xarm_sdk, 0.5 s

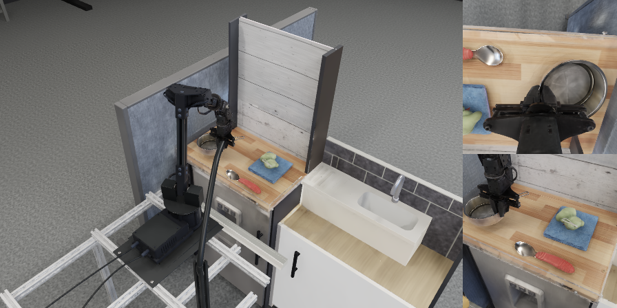R 279 107 51, 0 0 -100, -3 100 0, 6. Camera -513 -596 902, 59 49 -64, 64 -77 0
arm.set_servo_cartesian([279.5, 106.6, 51.2, 179.7, 0.0, -178.2])
arm.set_gripper_position(92)

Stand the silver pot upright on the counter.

arm.set_servo_cartesian([316.6, 115.2, 57.1, 179.8, 0.6, -152.3])
arm.set_gripper_position(0)
